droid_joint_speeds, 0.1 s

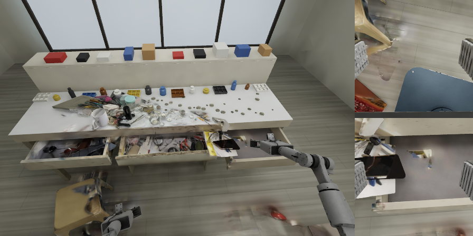R joints -99 95 111 -100 24 45 -12, 598 -438 128, 74 -1 -67, 1 -100 3, 81. L joints 96 113 -46 -77 39 68 -84, 284 239 -4, 44 13 -89, 29 -96 0, 81. Torso joints 257. Base. Camera 60 3 858, 69 0 -72, 0 -100 1

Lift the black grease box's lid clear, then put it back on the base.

[0.00, 0.00, 0.00, 0.00, 0.00, 0.00, 0.00, 0.00, 0.00, 0.00, 0.00, 0.00, 0.00, 0.00, 0.00, 0.00, 0.000, 0.047, -0.003, -0.09]
